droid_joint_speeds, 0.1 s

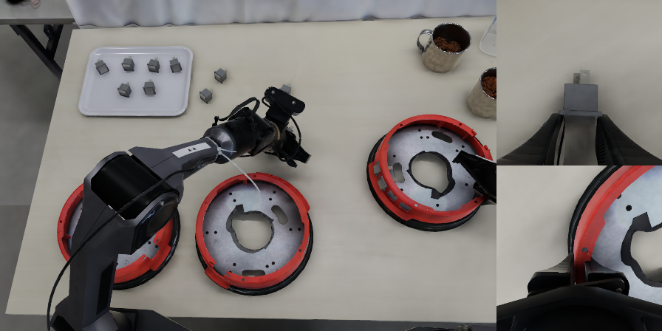R joints -16 103 -53 0 45 23, 282 -377 56, -3 -1 -100, 62 78 -3, 9. L joints -37 125 -79 7 23 -10, 403 8 29, 38 -21 -90, -53 -85 -2, 23. Camera 0 1 853, 38 8 -92, 6 -100 -7

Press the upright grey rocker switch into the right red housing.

[0.00, 0.00, 0.00, 0.00, 0.00, 0.00, 1.00, -0.31, -0.03, -0.16, 0.10, 0.21, -0.24, 0.83]
